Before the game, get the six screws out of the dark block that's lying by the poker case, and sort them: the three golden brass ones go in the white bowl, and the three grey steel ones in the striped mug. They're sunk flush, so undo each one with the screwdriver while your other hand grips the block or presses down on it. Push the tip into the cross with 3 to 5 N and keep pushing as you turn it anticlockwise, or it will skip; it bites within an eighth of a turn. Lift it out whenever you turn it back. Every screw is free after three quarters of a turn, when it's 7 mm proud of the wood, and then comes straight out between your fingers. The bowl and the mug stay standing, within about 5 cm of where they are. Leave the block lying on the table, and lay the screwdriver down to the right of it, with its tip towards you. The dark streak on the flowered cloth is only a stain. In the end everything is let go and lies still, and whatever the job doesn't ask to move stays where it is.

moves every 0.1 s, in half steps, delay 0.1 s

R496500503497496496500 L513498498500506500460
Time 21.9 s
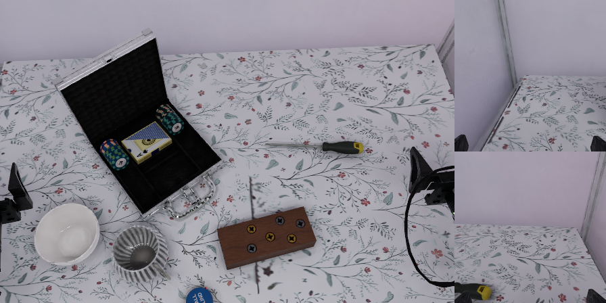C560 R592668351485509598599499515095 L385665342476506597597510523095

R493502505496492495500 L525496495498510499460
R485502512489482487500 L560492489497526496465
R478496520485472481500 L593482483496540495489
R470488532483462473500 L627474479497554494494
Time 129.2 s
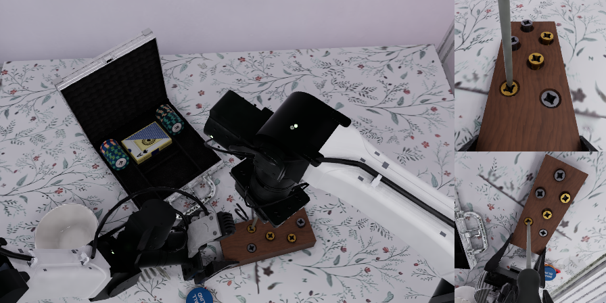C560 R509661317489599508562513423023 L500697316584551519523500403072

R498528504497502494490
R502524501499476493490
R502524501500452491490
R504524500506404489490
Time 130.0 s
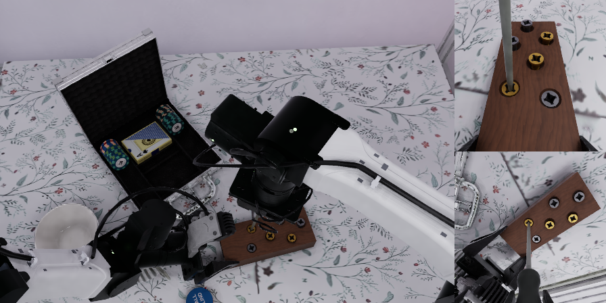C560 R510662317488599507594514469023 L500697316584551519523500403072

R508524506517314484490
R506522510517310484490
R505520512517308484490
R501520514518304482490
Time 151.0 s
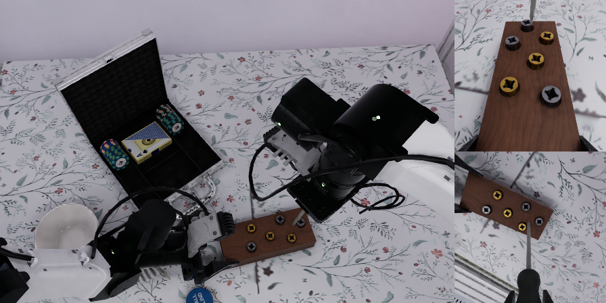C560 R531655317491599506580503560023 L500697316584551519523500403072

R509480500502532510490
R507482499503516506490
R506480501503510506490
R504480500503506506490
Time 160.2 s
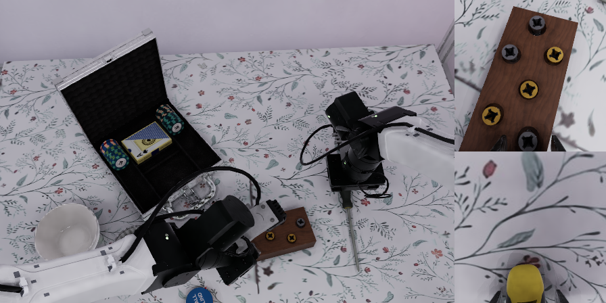C560 R557705347498600508600502506043 L509694314550582527550498413034

R491502495 L504522505
R491502495 L499526502
R491490495 L495514497
R493480496 L491502495
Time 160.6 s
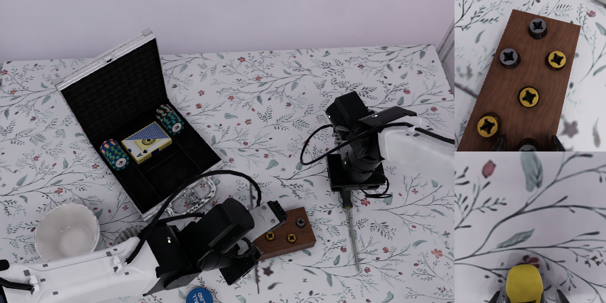C560 R557705347498600508600502506044 L510695315553580529550498413034

R493450496 L489502494497500505500
R493420496 L489504494497500505500
R497386496501498503500 L489504494497500505500
R502360501507498504500 L489504494497500505500
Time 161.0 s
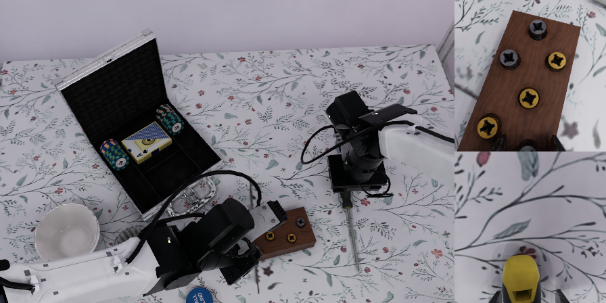C560 R558703345499600505600501505044 L511695315553580529550498413034

R523354494513498505500 L489504494497500505500
R548360487518498505500 L489504494497500505500
R574378480520498504500 L489504494497500505500
R589398472522498500500 L489504494497500505500
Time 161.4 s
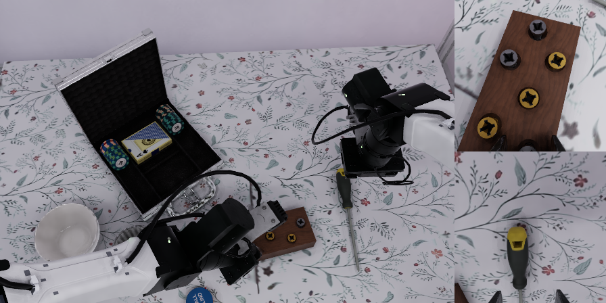C560 R561686346497599512600503505044 L511695315553580529550498413034

R595412466522496500500 L489504494497500505500
R595416471523494499500 L491504495497500505500
R585418479528492499500 L491504495497500505500
R576420488528490499500 L491504495497500505500
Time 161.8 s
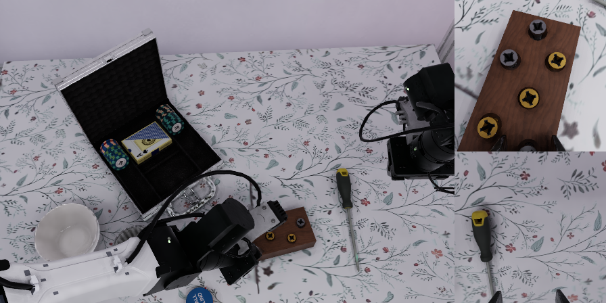C560 R578675340497598521600503502044 L511695315553580529550498413034

R552438491522490500500 L491504495
R532450499518490500500 L491504495
R510468503512490502500 L491504495
R495476504510490503500 L493504496
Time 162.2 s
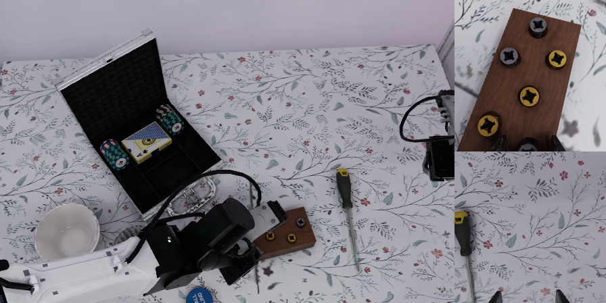C560 R588668338498596529600501503044 L510695315552580529550498413034

R488478505509492505500 L495502497
R488476505509494505500 L496502498
R489474508509494505500 L498504499
R489474508509496505500
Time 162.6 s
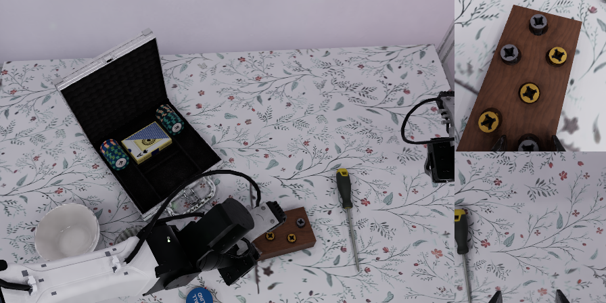C560 R589668338498596529600500505044 L510695315551581528550499413034

R489474508509496505500
R489474508509496505500
R489474508509496505500
R487474507509496505500
R487474507509496505500
R487474507509496505500
R487474507509496505500
R487474507509496505500 L498502499500500500495
R490474506509496505500 L498502499500500500495
R494478508507498504500 L499502497500500500495
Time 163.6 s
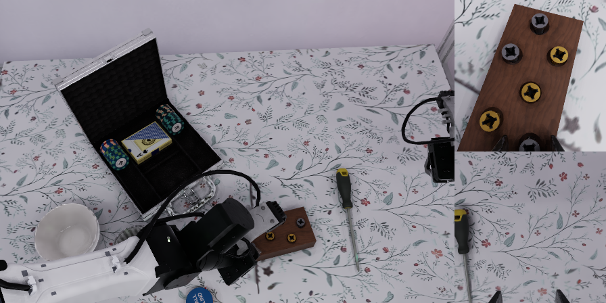C560 R589667338498595530600501505044 L509695315551581529550499414031

R495484509505498503500 L501502498498502499495
R495488509 L501502498498502499495
R495488509 L501502498498502499495
R498488508 L503502495498502499495
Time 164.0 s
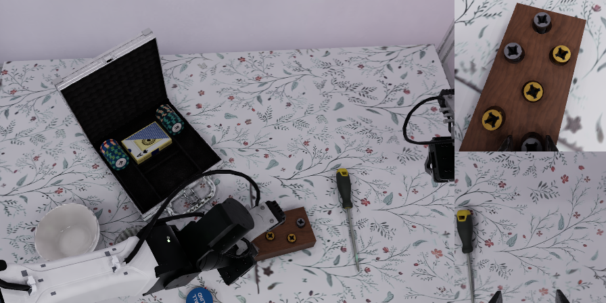C560 R588666338497595531600501506044 L509695315550581529551500414025

R498488508 L503502495498502499495
R498488508 L505502496498502499495
R496488507 L504502497498502499495
R498488508 L504502497498502499495
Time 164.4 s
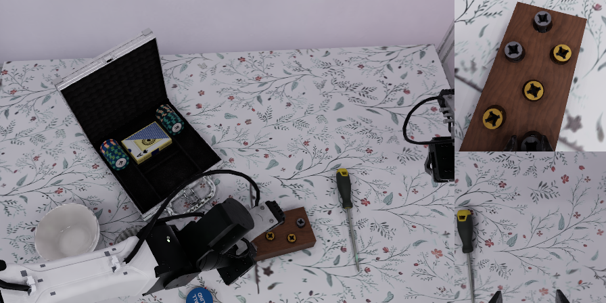C560 R588666338497595531600502506044 L509695315550582529551500414018

R498488508 L504502497499502497495
R498488508 L505502498499502497495
R495490509 L505502498499502497495
R497490510 L503502499499502497495
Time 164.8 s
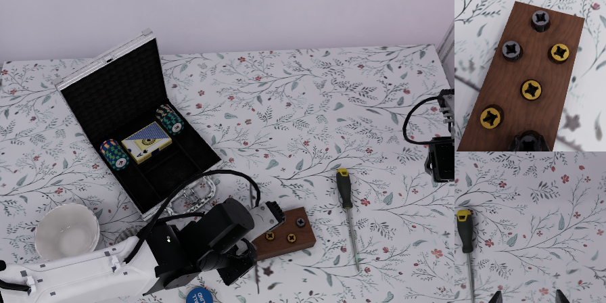C560 R588666338497595531600502506044 L509695315550582529551499414015

R498490508 L505502498499502497495
R498490508 L505502498499502497509
R498490508 L506502497
R498490508 L516470504506502489500
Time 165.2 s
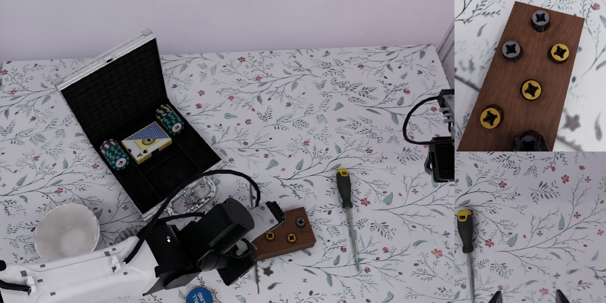C560 R588666338497595531600502506044 L509695315550582529551499414014

R498490508 L527438512510502481500
R498490508 L529424513511502479500
R499494506 L528410515513500475500
L529390513515502472500
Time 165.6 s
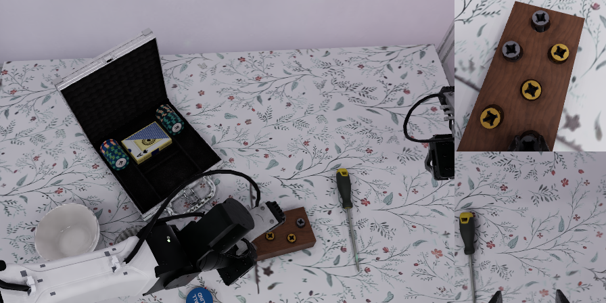C560 R588665339496595532600502506044 L509695315550582528551499414015

L531370514517502468500
L535348516522502462500
L540330519525502457500
L540352519523502460500
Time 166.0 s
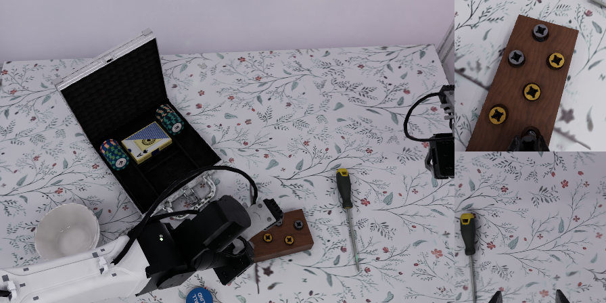C560 R588665339496594533600502506044 L508688314552580529550499414015

L535382519519500465500
L525454513509502482500
L516510508503500495500
L517508507503500495500
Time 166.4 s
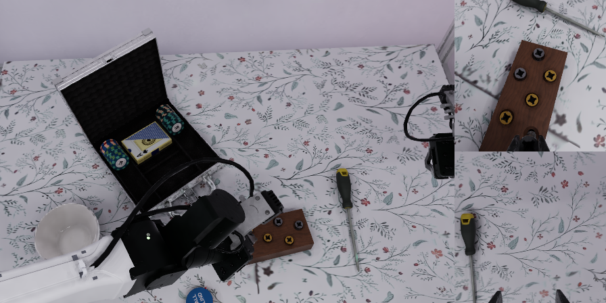C560 R588664339496594533600502506044 L508681314555577531550499414015

L520502508505502491500
L523492512507500488500
L525478513508500484500
L527478514508500484500
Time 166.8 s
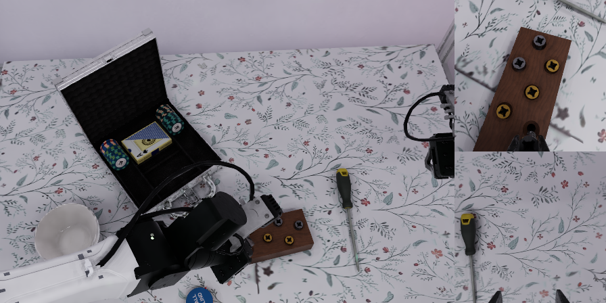C560 R588665339496594533600502506044 L507685314552580530550499414015

L526478516508500484500
L526478516508500484500
L527478514508500484500
L527476514508502484500
L527476514508500484500
L527476514508500484500
L527478512508502484500
L527478514508500484500
L527478514508500484500
L527478514508500484500
L515466515507500488500
L504456518505498491500
L472434519499492497500
L444410520496488503500
L407382530495482504500
L382362535495476504500
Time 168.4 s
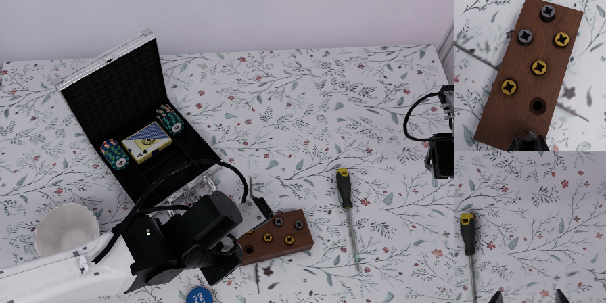C560 R588665339496595532600502506044 L499686313543586526553499415015

L361376524487472511500
L348406510480472521500
L351448496472474528500
L353476483467476532500
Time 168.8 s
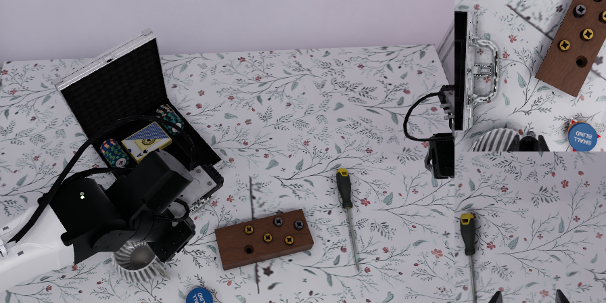C560 R588665339496595532600502506044 L477673317530592524565499424015

L388494482473482526500
L420498485482486518500
L464496495494494503500
L489498503
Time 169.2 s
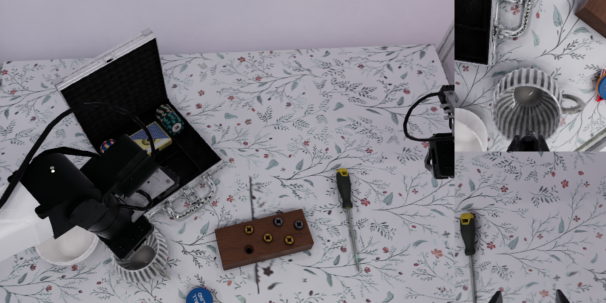C560 R588665339496595532600502506044 L457675313510599509573499432015

L502496510506498492500
L507490513507500490500
L511482517510500489500
L513480518511500488500
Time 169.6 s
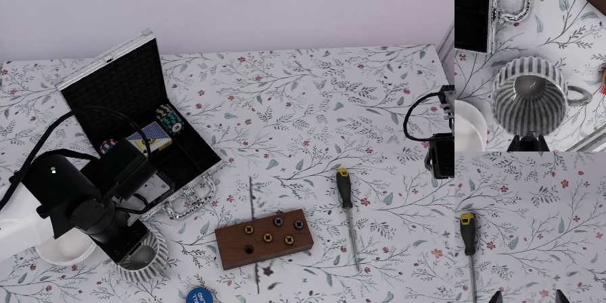C560 R588665339496594532600502506044 L455677312508600506573499432015

L513480518511500488500
L513480518511500488500
L513480518511500488500
L513480518511500488500
L513482518510500489500
L510484515509500491500
L509492509505500494500
L506496505
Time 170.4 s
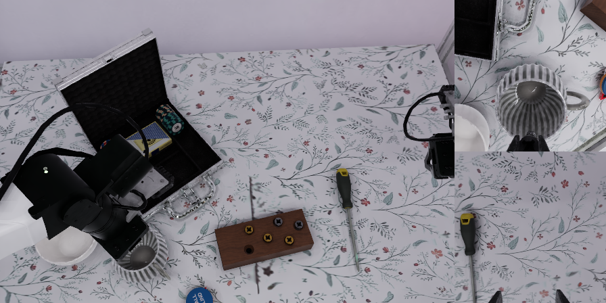C560 R588665339496594532600502506044 L456675313511599510574499432015

L505498503
L504498502
L504498502
L504498502
L504498502
L504498502
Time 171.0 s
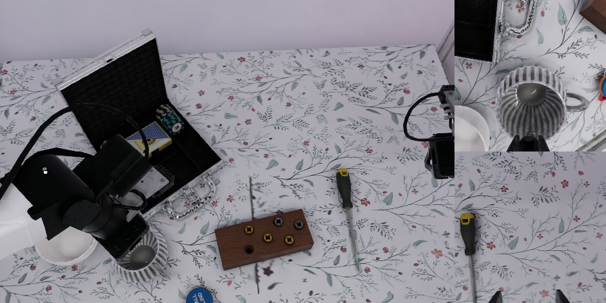C560 R588665339496594532600502506044 L456675314512599511574499432015

L504498502
L504498502
L504498502
L504498502
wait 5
L500506500
L500514500
L500534500
L499552497
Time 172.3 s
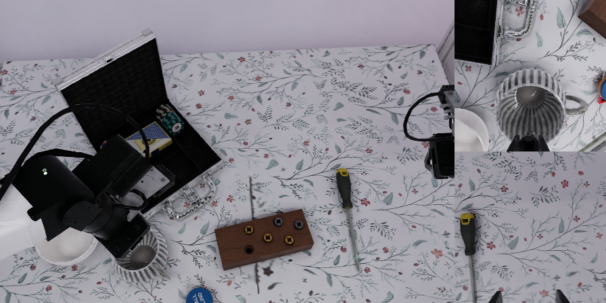C560 R588665339496594532600502506044 L457676314513599511574498432015

L501570498
L504580502
L508578506
L511576508
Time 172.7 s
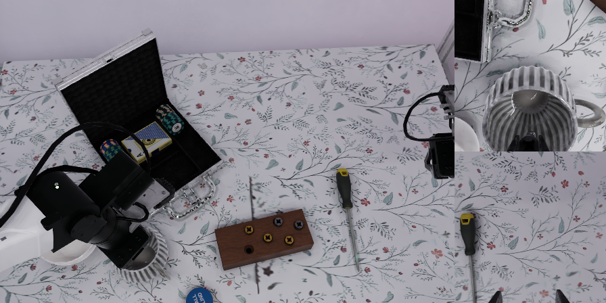C560 R588665339496594532600502506044 L455685312512599510574498432015

L511562508
L510556507
L507542504
L505532503
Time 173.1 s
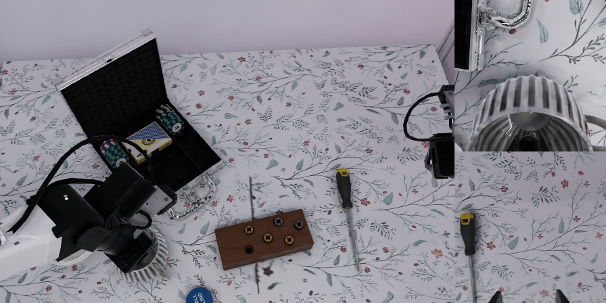C560 R588665339496594532600502506044 L456692313514598513574498432015

L503526499495502504514
L500526496495502506508
L498526495493502505500
L498526495493502505500
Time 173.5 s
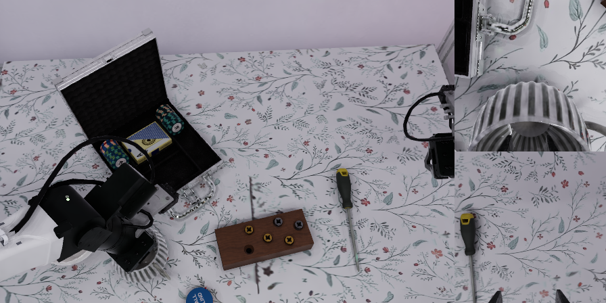C560 R588665339496594532600502506044 L457692314515598514574498432024

L498526495495502506500
L498526495495500506500
L497526496495500506500
L498514495495500506500
L498502495495502506500
L498470495495502506500
L497440496495502506500
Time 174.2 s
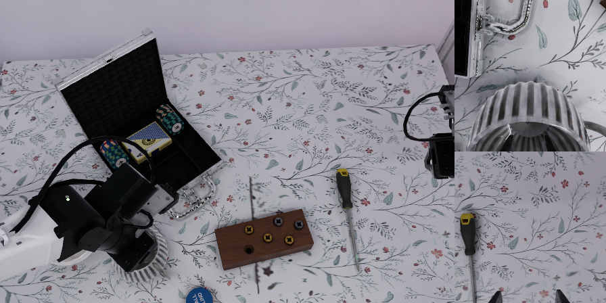C560 R588665339496594532600502506044 L457692314515598513574498432023

L520412504501504498510
L537402508508506493510
L577416513518512482507
L611434520528518472500
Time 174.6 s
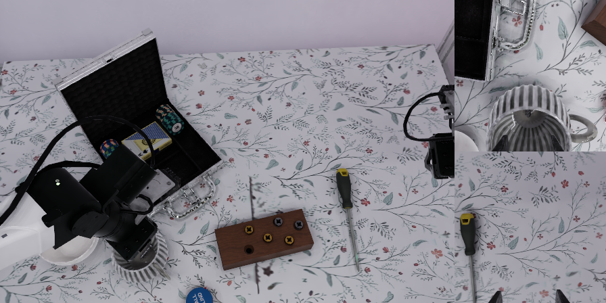C560 R588665339496594532600502506044 L460680317518597516573498432032

L653466522531524467500
L680488532536524462500
L696514535530524464500
L699538535526522468500
